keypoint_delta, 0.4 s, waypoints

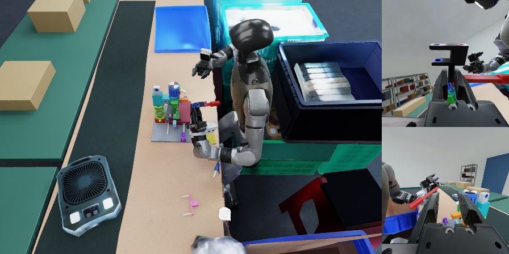R 32 703 819, -34 -26 -90, -93 -2 36, 34. L 19 705 649, -17 -63 76, 80 36 48, 10. Camera 948, 0 79 61, 100 0 0

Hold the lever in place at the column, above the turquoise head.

R483476500507512495501492501 L496500498474485484488498493
